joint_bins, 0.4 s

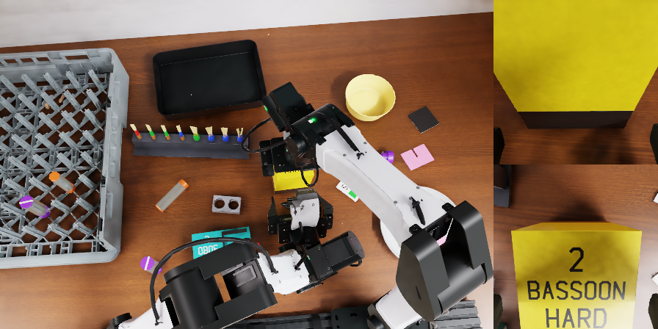R joints 27 99 77 -57 5 24, 327 -101 127, 22 1 -98, 6 -100 0, 94. L joints -72 126 63 5 -64 -55, 270 -105 30, 92 5 -39, 6 -100 1, 94. Camera 21 11 915, 36 -2 -93, -8 -100 -1

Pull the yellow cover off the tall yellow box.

127 132 123 137 128 127 255 134 132 129 140 131 138 255
